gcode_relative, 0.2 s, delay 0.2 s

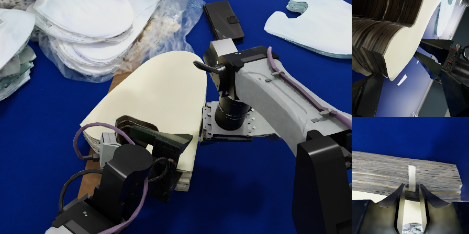R 315 -49 85, 1 5 -100, -100 3 -1, 22. L 255 7 120, 78 -35 -51, 47 -21 86, 87. Camera 1 0 711, 50 3 -86, 1 -100 -2

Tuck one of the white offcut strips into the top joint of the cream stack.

T1 G91 G1 X0.2 Y-3.7 Z5.2 A0.4 B-0.8 C0.1 S22.0
T2 G91 G1 X-4.1 Y1.8 Z-4.7 A0.1 B0.5 C0.0 S87.0
